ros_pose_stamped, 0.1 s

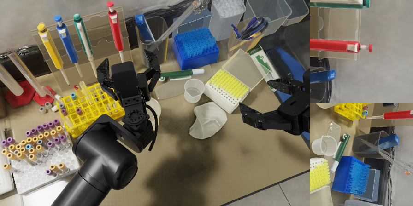R 377 -330 209, 78 23 -57, 28 -96 -1, 95. L 600 -81 212, 96 -16 -21, -14 -98 11, 95. Camera 150 2 832, 40 -15 -90, -35 -94 0
right_pose: {position: {x: 0.3767, y: -0.3302, z: 0.2090}, orientation: {x: -0.879, y: -0.124, z: -0.456, w: 0.067}}
right_gripper: {position: 0.0946}
left_pose: {position: {x: 0.5998, y: -0.0808, z: 0.2121}, orientation: {x: 0.778, y: -0.022, z: 0.623, w: 0.085}}
left_gripper: {position: 0.0946}

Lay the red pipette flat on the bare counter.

left_pose: {position: {x: 0.6188, y: -0.0799, z: 0.2208}, orientation: {x: 0.772, y: -0.037, z: 0.633, w: 0.047}}
